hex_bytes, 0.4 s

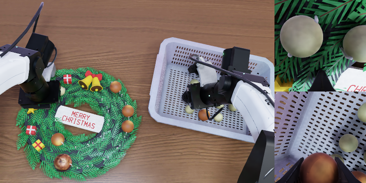R 237 751 327, -30 91 30, 94 22 27, 33. L -166 803 302, 11 99 -4, 99 -11 6, 0. Camera 833, 10 91 41, 99 -11 0

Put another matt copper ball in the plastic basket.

74284BA1880E8217D5B18800800805800800800FFF
